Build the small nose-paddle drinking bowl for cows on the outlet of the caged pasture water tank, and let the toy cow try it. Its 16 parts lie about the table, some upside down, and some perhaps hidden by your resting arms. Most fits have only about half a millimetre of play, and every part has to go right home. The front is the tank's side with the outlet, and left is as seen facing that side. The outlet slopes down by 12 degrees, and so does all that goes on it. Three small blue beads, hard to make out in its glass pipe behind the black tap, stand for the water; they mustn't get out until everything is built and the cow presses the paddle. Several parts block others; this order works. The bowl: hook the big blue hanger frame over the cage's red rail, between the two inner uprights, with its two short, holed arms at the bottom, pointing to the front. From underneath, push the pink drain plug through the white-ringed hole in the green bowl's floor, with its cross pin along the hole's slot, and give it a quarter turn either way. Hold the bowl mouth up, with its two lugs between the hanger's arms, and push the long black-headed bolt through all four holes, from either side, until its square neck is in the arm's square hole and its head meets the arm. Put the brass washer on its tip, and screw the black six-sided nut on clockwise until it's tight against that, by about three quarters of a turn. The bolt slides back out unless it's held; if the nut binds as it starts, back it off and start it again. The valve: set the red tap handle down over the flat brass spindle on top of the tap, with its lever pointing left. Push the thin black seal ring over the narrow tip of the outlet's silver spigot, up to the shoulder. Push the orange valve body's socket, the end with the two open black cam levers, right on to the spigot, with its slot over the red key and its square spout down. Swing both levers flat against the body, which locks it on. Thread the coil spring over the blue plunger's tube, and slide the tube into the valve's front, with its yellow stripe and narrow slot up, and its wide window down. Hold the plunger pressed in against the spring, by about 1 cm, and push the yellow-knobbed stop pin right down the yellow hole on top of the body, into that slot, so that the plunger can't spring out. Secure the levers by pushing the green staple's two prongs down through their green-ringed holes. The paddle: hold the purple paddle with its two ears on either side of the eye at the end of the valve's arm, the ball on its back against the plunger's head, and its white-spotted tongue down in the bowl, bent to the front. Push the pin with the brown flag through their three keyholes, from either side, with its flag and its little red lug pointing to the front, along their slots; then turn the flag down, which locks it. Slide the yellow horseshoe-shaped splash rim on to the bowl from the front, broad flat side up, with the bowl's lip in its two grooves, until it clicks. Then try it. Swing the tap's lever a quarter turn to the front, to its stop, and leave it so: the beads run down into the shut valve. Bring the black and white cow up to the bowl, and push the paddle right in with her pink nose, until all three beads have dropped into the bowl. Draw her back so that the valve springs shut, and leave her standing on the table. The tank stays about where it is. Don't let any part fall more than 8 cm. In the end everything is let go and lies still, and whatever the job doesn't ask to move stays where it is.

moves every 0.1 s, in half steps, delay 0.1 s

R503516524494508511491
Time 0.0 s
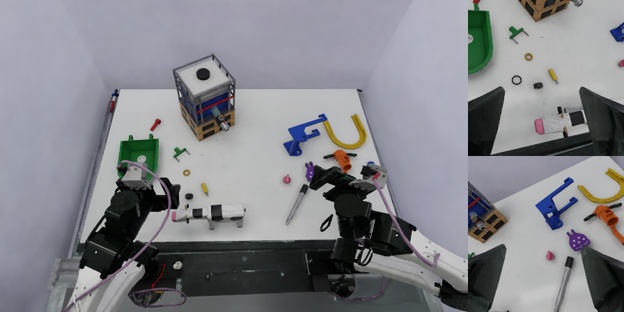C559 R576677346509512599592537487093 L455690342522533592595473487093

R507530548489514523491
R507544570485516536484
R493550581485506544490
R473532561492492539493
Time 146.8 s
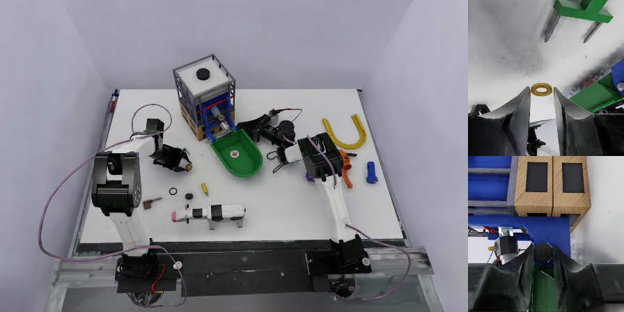C559 R514731428419498558499600503022 L464739385539588525538459583026

L518450553564516463490
L516446554566518465490
L516444552568518466490
L515444548569520470490
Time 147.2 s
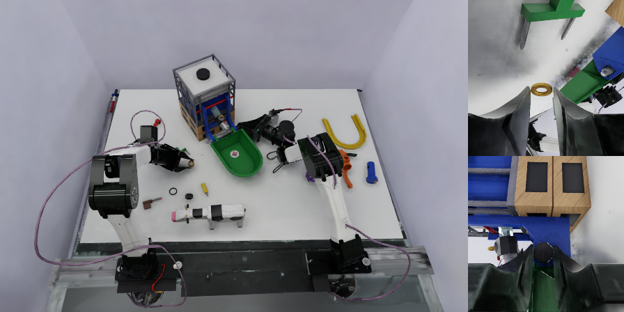C559 R514731428419498558499600503022 L466738389553574540533438571026

L514444546570522472490
L513448542571524476490
L513454538569524479490
L511462530568526483490
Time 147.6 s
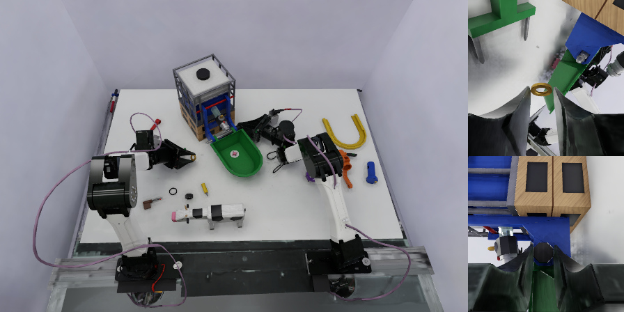C559 R514731428419498558499600503022 L468734393565556552529419551026

L510462528568526485490
L508460527571526488490
L508458525572526492490
L507458521572526494490
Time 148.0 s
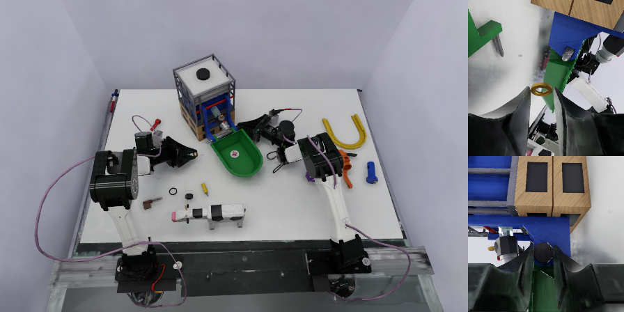C559 R514731428419498558499600503022 L470733397573539556526408529026

L506458519573526496490
L507460515574524500490
L509462512574524502490
L511460512577522503490
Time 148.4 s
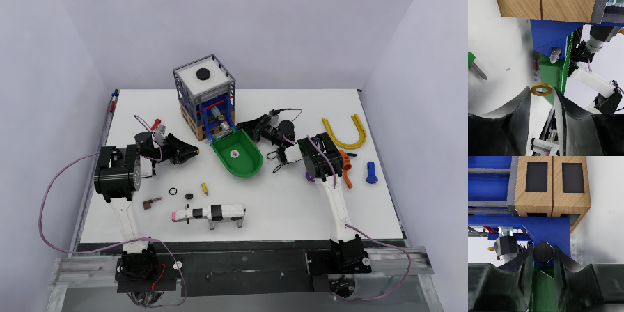C559 R514731428419498558499600503022 L472732400579523557525403504026

L511462512577522503490
L511464514577520505490
L510462518579520507490
L512464518567514508490
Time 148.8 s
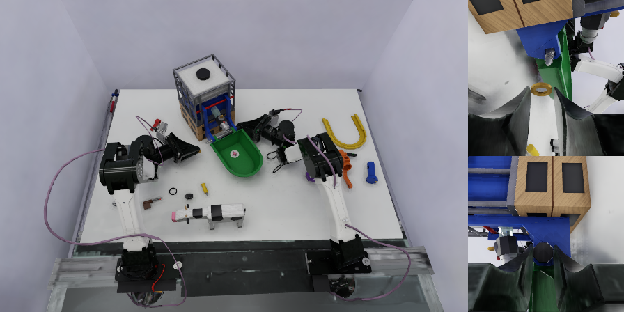C559 R514731428419498558499600503022 L473732402583510555524405480026

L514470515555510506490
L515476511540506505490
L515482511534504505490
L513488511530504506490
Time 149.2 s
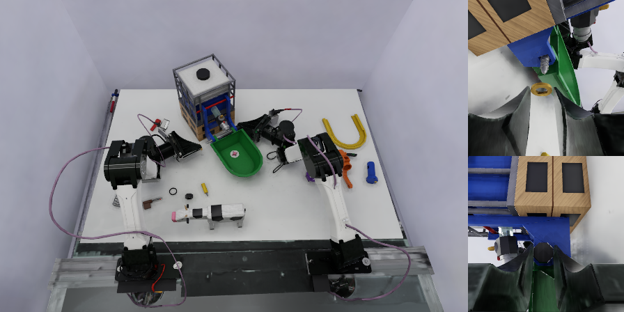C559 R514731428419498558499600503022 L475731403585503553524409466026

L509490512528502504490
L505488511524500505490
L502484508521500503490
L499482506521500503490
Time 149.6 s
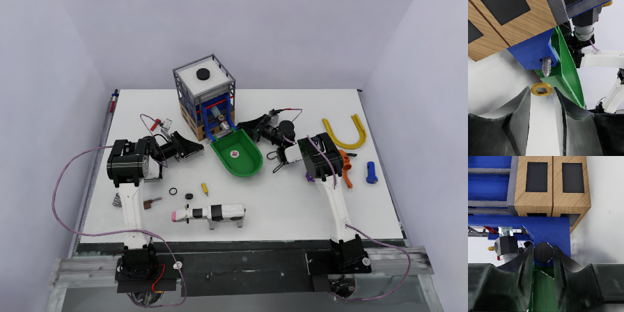C559 R514731428419498558499600503022 L477732404586502552524410463027

L499482506521500503490
L499482506521500503490
L499484506519500502490
L499488504513500501490
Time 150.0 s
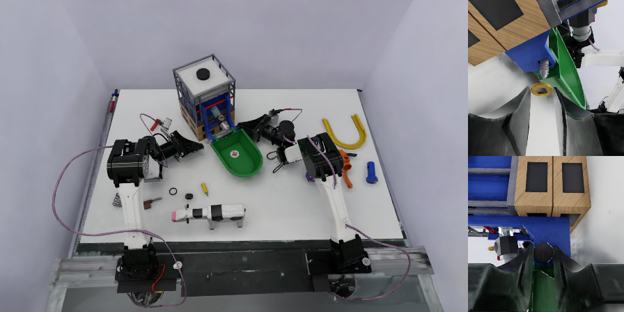C559 R514731428419498558499600503022 L477731405585500552525413458027

L500494502506500501490
hold
hold
hold
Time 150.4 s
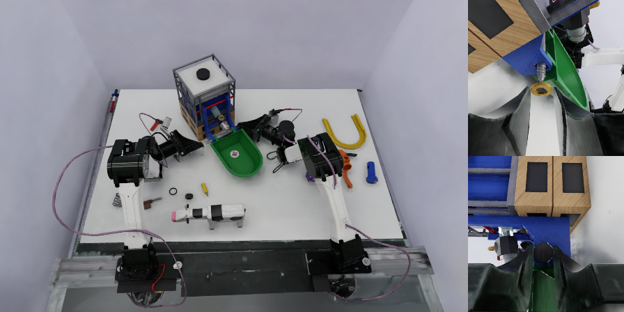C559 R514731428419498558499600503022 L477730405585498552526415455027

hold
L504502501
L509502504
L514502507500500500490
L516502509
L512504510
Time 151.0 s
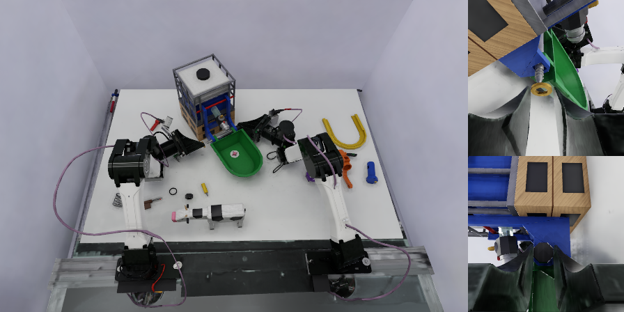C559 R514731428419498558499600503022 L479729405586498550525415453027

L506506509
L504506509
L502506510496494499490
L502506510496494499490
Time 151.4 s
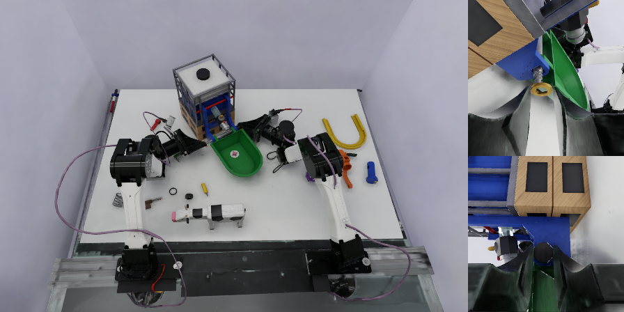C559 R514731428419498558499600503022 L480729406586497550525415453027

L500504508
L497504507
L497504507
L497504507
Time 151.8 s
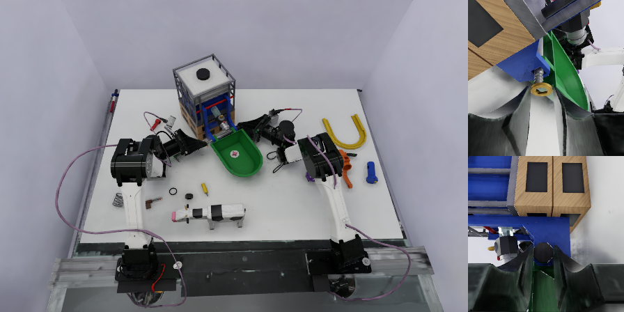C559 R514731428419498558499600503022 L480729406586497551525415453027

L499504504
L498504502
hold
hold
